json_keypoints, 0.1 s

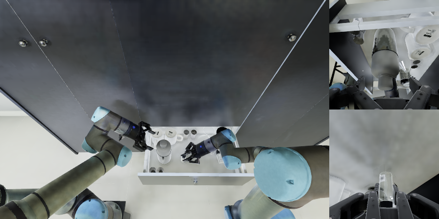R 310 -31 45, -14 73 -67, -98 -18 0, 28. L 326 143 235, -6 -73 -68, 100 -9 0, 87. Camera -50 59 977, 62 3 -78, 1 -100 -3
{"right": {"points": [326.1, -119.4, 124.9, 333.6, -27.0, 44.9, 286.0, -36.0, 44.8]}, "left": {"points": [333.2, 230.4, 317.0, 379.0, 138.3, 235.2, 272.6, 147.8, 234.7]}}

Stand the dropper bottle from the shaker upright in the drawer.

{"right": {"points": [324.7, -120.2, 123.8, 339.1, -26.6, 43.8, 278.0, -38.1, 43.6]}, "left": {"points": [333.1, 230.1, 317.0, 379.3, 138.0, 235.2, 272.1, 147.7, 234.7]}}
